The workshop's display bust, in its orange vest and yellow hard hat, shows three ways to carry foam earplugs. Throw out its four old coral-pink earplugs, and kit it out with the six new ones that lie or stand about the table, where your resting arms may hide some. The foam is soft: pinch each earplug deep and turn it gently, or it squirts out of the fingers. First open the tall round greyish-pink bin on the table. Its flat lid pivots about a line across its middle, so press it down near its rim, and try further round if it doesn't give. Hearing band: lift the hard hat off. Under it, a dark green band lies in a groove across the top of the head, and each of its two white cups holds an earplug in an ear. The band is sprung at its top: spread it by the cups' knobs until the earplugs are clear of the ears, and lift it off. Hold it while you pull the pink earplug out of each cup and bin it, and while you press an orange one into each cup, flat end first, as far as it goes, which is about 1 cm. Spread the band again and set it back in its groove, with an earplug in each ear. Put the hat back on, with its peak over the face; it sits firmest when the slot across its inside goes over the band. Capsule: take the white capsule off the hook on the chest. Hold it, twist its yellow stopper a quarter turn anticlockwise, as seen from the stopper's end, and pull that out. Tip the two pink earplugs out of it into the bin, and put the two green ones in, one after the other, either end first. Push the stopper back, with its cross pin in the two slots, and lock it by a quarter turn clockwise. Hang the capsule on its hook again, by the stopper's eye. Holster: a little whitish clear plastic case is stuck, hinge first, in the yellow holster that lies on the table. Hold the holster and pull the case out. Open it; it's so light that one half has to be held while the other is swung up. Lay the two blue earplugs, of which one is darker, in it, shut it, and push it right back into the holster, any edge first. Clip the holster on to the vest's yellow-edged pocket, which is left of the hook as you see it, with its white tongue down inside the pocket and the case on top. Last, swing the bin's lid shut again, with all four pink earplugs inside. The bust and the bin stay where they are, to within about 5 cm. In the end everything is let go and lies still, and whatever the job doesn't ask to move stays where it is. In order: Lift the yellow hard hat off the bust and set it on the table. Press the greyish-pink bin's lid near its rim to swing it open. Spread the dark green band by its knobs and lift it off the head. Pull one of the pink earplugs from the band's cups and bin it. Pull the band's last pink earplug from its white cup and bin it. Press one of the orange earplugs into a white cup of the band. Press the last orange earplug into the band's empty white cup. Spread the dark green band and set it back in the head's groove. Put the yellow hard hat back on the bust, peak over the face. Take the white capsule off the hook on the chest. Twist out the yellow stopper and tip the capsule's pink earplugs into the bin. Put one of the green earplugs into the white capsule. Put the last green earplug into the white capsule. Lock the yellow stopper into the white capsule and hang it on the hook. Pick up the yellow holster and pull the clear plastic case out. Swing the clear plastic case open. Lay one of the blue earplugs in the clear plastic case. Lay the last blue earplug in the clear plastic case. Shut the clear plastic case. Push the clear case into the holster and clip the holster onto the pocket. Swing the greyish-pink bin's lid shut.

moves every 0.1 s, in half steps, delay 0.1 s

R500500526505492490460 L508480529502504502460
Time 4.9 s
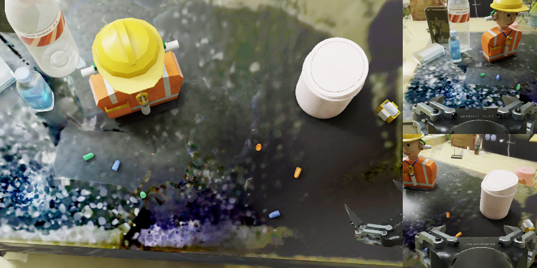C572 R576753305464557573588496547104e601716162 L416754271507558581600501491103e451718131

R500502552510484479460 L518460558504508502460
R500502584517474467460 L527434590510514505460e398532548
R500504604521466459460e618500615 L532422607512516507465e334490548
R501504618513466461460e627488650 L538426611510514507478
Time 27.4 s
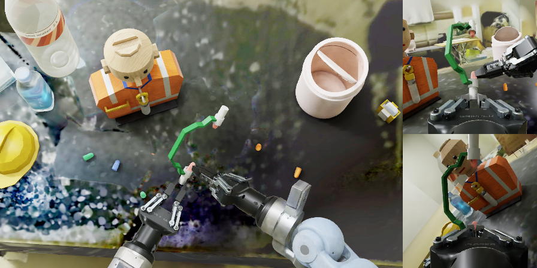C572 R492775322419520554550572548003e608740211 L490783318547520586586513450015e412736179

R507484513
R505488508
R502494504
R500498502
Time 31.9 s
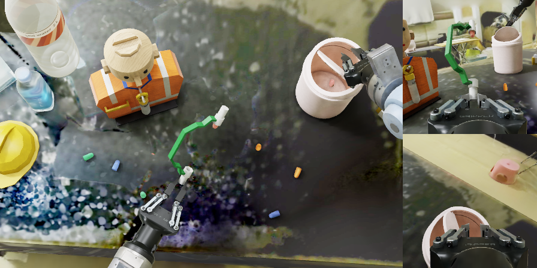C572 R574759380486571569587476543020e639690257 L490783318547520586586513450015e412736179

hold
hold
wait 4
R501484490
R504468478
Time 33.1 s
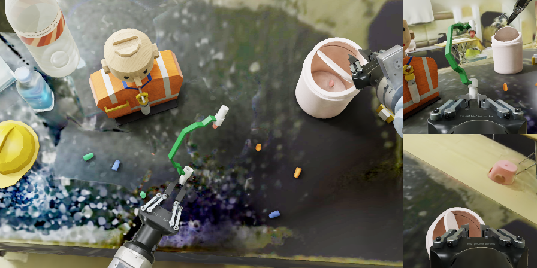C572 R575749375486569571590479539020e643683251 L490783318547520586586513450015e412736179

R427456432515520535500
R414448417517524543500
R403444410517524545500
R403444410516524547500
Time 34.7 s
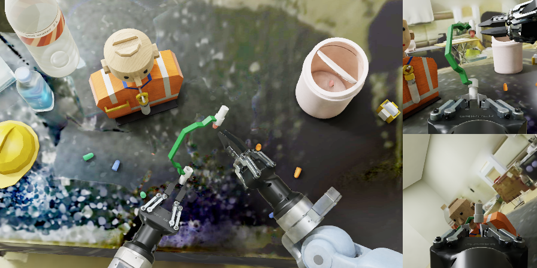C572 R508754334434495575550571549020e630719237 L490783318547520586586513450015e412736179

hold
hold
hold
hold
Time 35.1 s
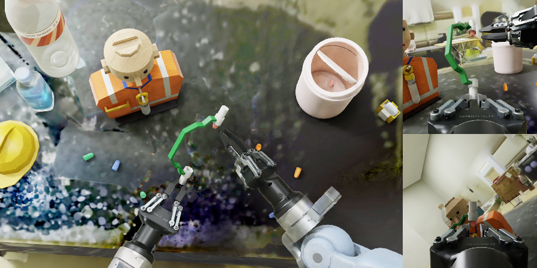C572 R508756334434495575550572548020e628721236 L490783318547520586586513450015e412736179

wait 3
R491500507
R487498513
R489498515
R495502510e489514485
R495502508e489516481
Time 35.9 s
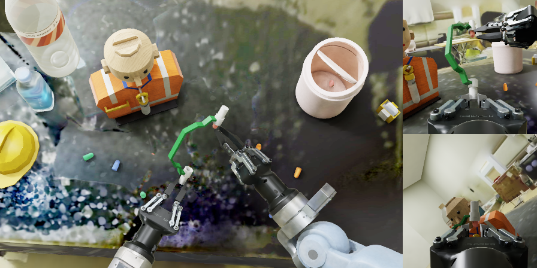C572 R505755336434495575550572549020e627723237 L490783318547520586586513450015e412736179

R499504510
R497502512
R495502512
R493500512
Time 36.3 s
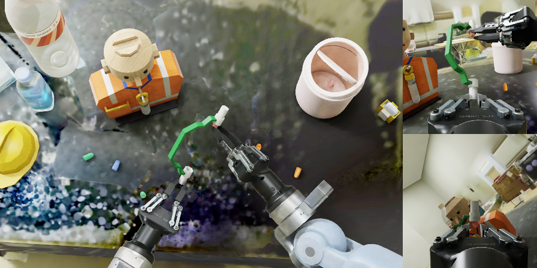C572 R504755337434495575550572549020e625726235 L490783318547520586586513450015e412736179

R497500508e491512489
Re493510487
R504504502
hold
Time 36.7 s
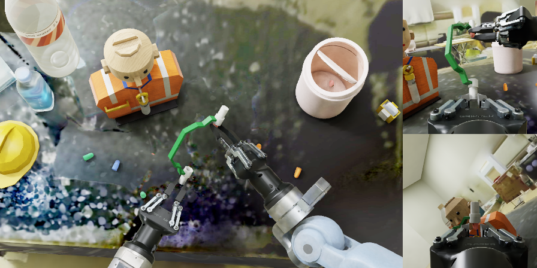C572 R504755338434495575550572549020e624727234 L490783318547520586586513450015e412736179

hold
R502502500500498500485
R500502500500498500485
R504502502500500498492
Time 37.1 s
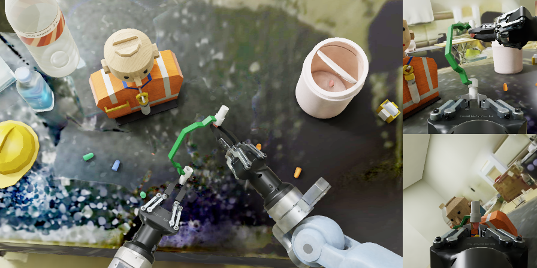C572 R503755338433495574549572549004e624727234 L490783318547520586586513450015e412736179

hold
hold
hold
R498504498
R494508494
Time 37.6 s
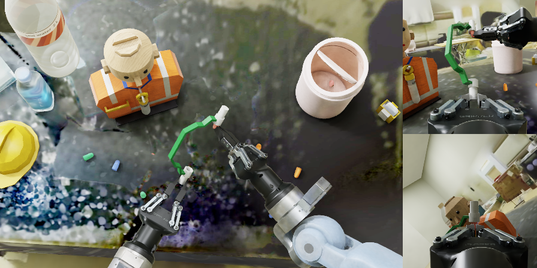C572 R504756338433495574550571549003e624727234 L490783318547520586586513450015e412736179

R494508496
R496508494
R496510494e489512483
R496512494e489514481
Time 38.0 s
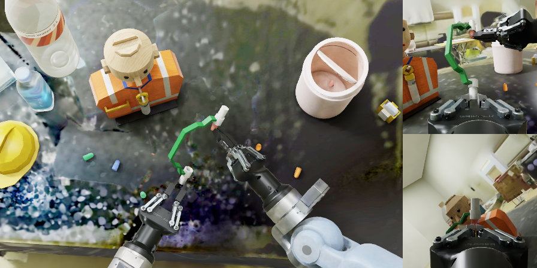C572 R502756337433495574550571549003e623728233 L490783318547520586586513450015e412736179

R496512494
R496510494
R496510494
R498508496
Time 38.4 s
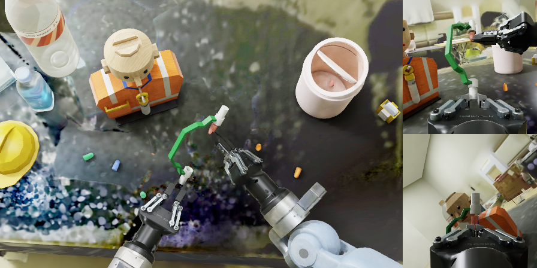C572 R501758336433495574550571549003e622729231 L490783318547520586586513450015e412736179

R500504498
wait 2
R527500484500500498500
R553498466500498496500
R578476502497488482500
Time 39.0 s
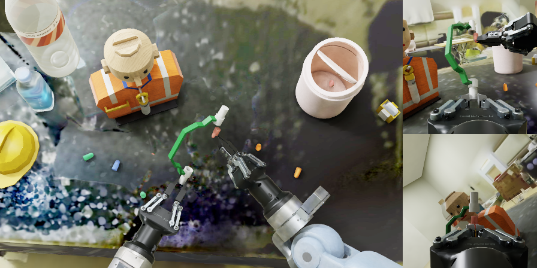C572 R507759332433497574551570550003e627723231 L490783318547520586586513450015e412736179

R591454543496478470500
R601428572503476466500e575374536
R593436565501474464500e554386528
R599448568499476464500
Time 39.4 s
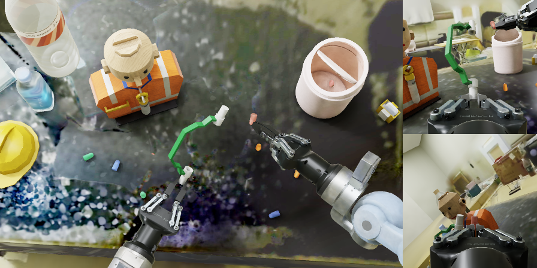C572 R526751342422517560557559557003e641702236 L490783318547520586586513450015e412736179

R607456576499476464500
R612474581499476462500
R618482585501478460500
R618498585501478462500
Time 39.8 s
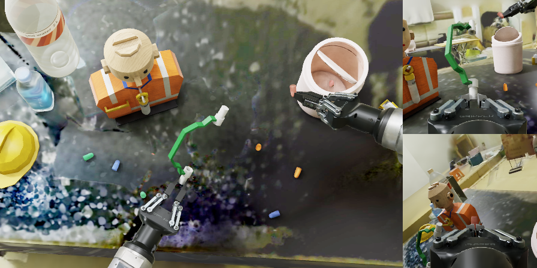C572 R547746355420542543559543569003e643690245 L490783318547520586586513450015e412736179

R618508587499478464500e467530568
R616520585497480464500
R614518587499482466500
R587526575498486474500
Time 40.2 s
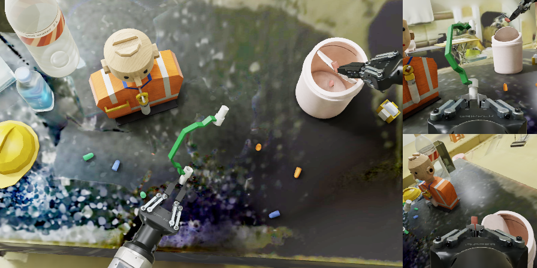C572 R570751369428564526554528579003e636693259 L490783318547520586586513450015e412736179

R559532563498490480500
R517544537499494488500
R486546525
R485532507
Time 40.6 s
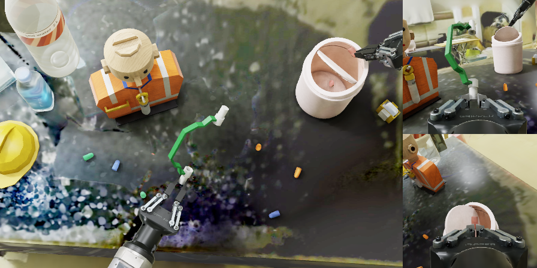C572 R575759378433571523552523582003e629694271 L490783318547520586586513450015e412736179

R496512500
R504498502
R504498502
hold
hold
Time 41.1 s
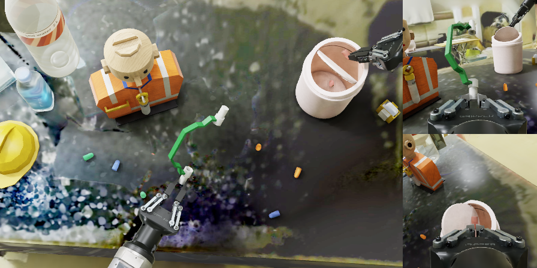C572 R574761378433571522552524582003e628696272 L490783318547520586586513450015e412736179

hold
hold
R500498502500500500518
R500498500500500500518
R500500500500500500512
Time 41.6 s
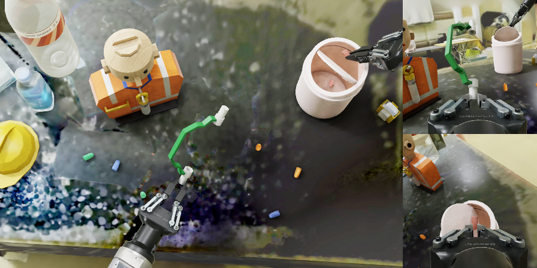C572 R574761378433571523552523582018e628695272 L490783318547520586586513450015e412736179

hold
hold
hold
hold
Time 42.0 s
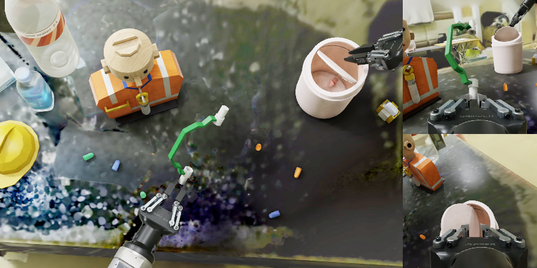C572 R574761378433571523552523582020e628695271 L490783318547520586586513450015e412736179

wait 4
R508484497
R519466493
R525456494
R523456494
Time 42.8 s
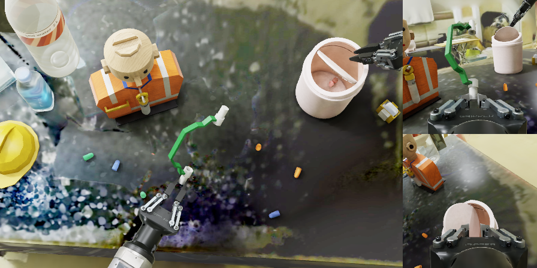C572 R577757377433571522552524582020e630694269 L490783318547520586586513450015e412736179

R490460477506510500505
R461464463510522501505
R425466430512526499500
R404460416516530497500e564432393
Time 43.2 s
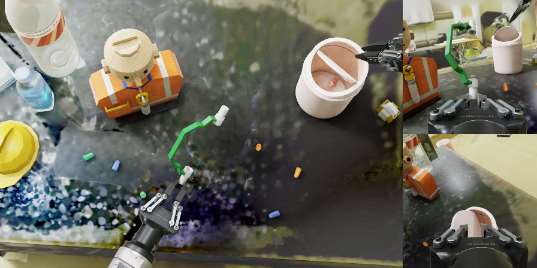C572 R574748373438568539567519572025e639687256 L490783318547520586586513450015e412736179

R393482402518530495500e551414410
R388510395518534495500e533428436
R390554393514534497500e513476465
R395578398514532499500e497534486
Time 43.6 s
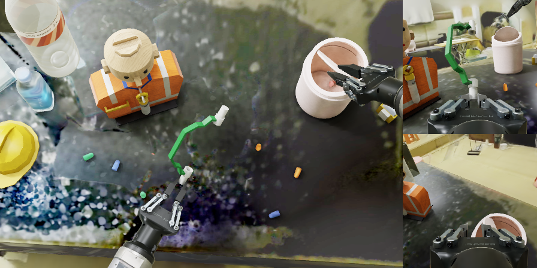C572 R558747360455562564584506553025e646682243 L490783318547520586586513450015e412736179

R409600407508524501500
R422602424506520502500
R440602445508520503500
R444610446508518503500
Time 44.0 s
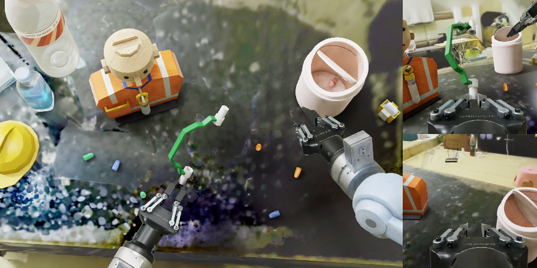C572 R543767346468556576593502538025e640699240 L490783318547520586586513450015e412736179

R453614452508520501500e433634461
R455616452506522498500e421630452
R467602457504520500500
R473586466502516500500
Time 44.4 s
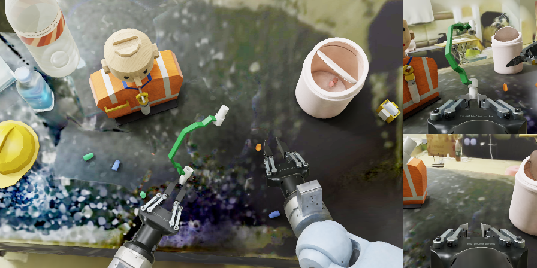C572 R534786338478551583597500525025e629721235 L490783318547520586586513450015e412736179

R489548483500508498500
R497518492
R504500502
hold
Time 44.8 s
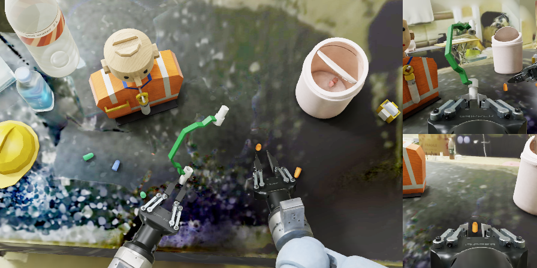C572 R532794335482550585598500521025e622728232 L490783318547520586586513450015e412736179

hold
R501512514500500500496
R500520522
R500520524
R499518518
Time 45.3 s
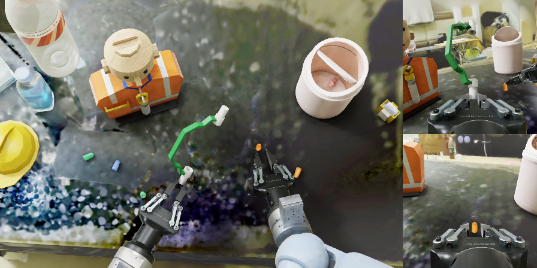C572 R531797338482550585598500521022e621729233 L490783318547520586586513450015e412736179

R499514516
R499512512
R499510510
R497508508
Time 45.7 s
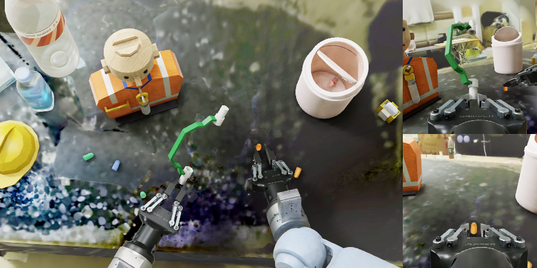C572 R531799340482550585598500521022e620731234 L490783318547520586586513450015e412736179

R497508508
R497508508
R498508506500500500489
R498506502500500500489
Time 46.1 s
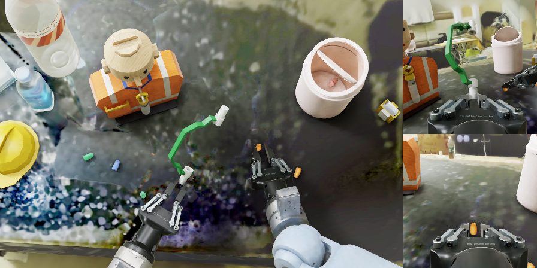C572 R531801342482550585598500521020e619731235 L490783318547520586586513450015e412736179

R498502500500500500487
R498500500500500500493
hold
hold
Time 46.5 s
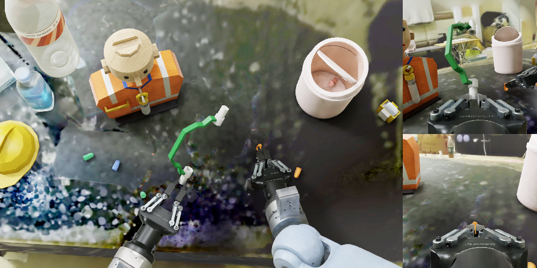C572 R531801342483550585598500520003e618731235 L490783318547520586586513450015e412736179

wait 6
R498472500
R496444498500498502500
R477432490493488515500
R460440477484480525500
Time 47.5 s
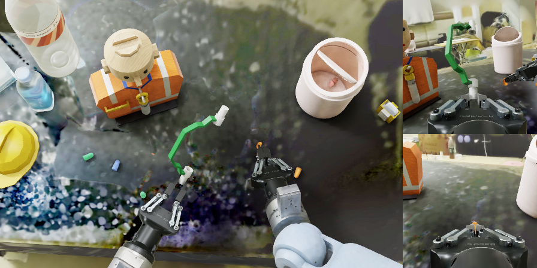C572 R529794340477552582597505524003e622728235 L490783318547520586586513450015e412736179

R452448472482476529500
R446454468480474531500e535464495
R450458468480472531500e528466496
R452456470480474531500
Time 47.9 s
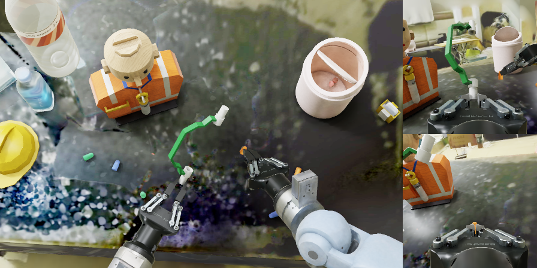C572 R517785333450556566586531540003e629720236 L490783318547520586586513450015e412736179

R456460473480474531500
R452458472482474531500
R458464475480474529500
R456464475480474531500
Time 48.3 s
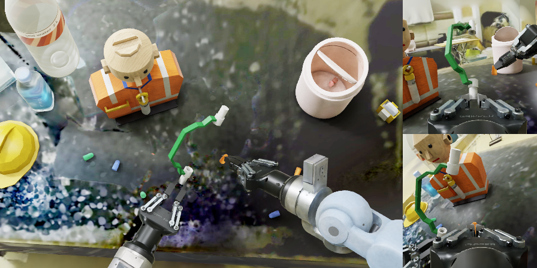C572 R507777326428551547570554548003e632716238 L490783318547520586586513450015e412736179

R457470485482478525500
R455482487484482521500
R452498500491490513500e467534518
R457518513496498504500
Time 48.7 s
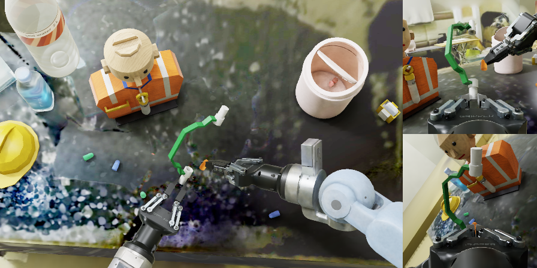C572 R497771322414542529551570550003e629718242 L490783318547520586586513450015e412736179

R475512510
R494504504
hold
hold
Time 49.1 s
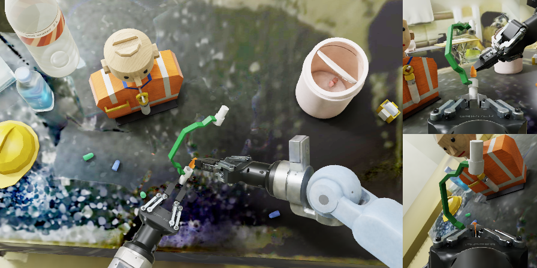C572 R492773323413541529550571549003e625722244 L490783318547520586586513450015e412736179

hold
R496504498
R492508497502502502500
R492512493
R493514489
R495510492
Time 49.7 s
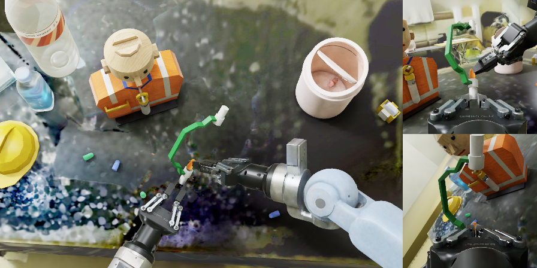C572 R491775322413540530550571549003e624723243 L490783318547520586586513450015e412736179

R496508494e502496506
R497510492e504494506
R497510492
R496508494
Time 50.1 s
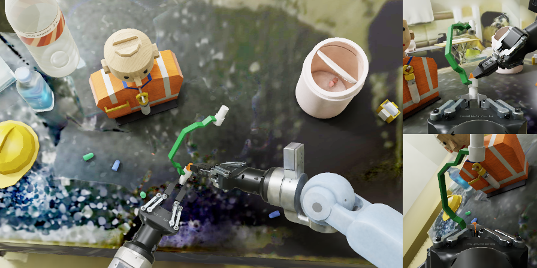C572 R490776321413540530550571549003e624723244 L490783318547520586586513450015e412736179

R498504498
hold
R500502498498500500517
R502500500498500500517
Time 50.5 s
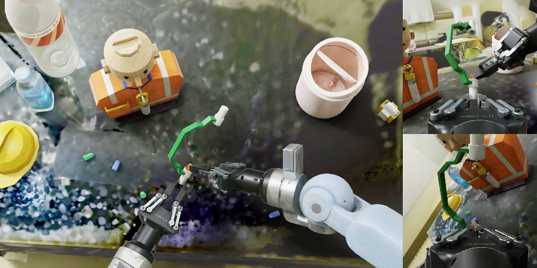C572 R490777321413540530550571549007e624723244 L490783318547520586586514450015e412736179

R502500498500500500512
R496496494
R496496494
R496496494
